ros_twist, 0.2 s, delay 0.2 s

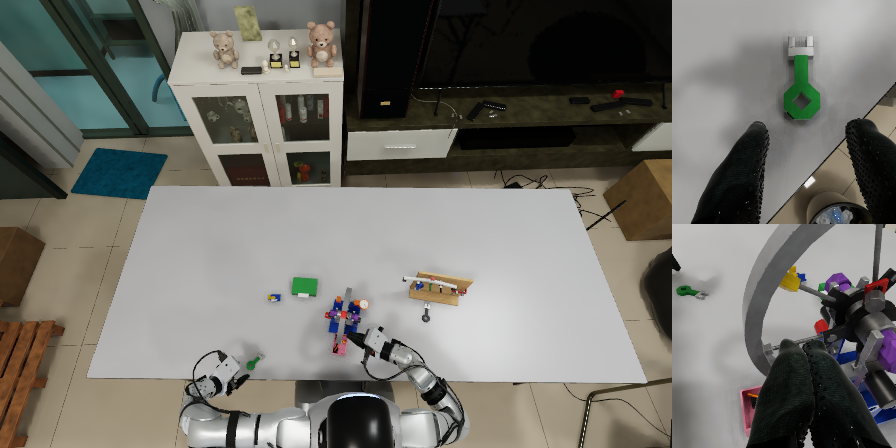R 235 -8 130, 43 86 -28, 89 -45 0, 0. L 155 327 39, 45 -46 -76, -73 -69 -1, 40. Camera 28 42 1169, 49 -1 -87, -1 -100 0

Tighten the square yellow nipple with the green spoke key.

right_twist: {linear: {x: 0.000, y: 0.000, z: 0.000}, angular: {x: 0.00, y: 0.00, z: 0.00}}
right_gripper: {position: 0.000}
left_twist: {linear: {x: 0.023, y: -0.025, z: -0.042}, angular: {x: 0.00, y: 0.00, z: 0.00}}
left_gripper: {position: 0.040}
